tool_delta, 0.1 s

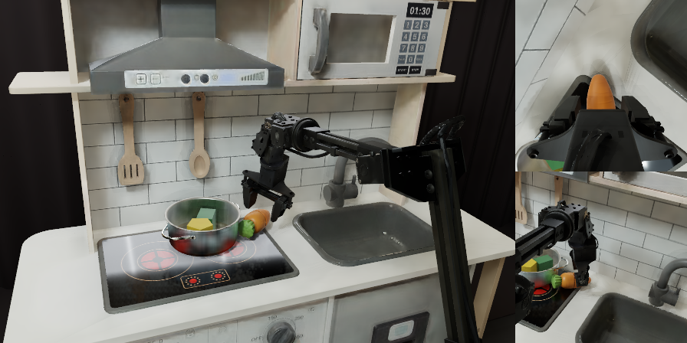R 25 339 689, -8 97 22, 84 19 -52, 45. Camera 384, 2 37 93, 100 -4 0

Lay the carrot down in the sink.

R499502510499501501499
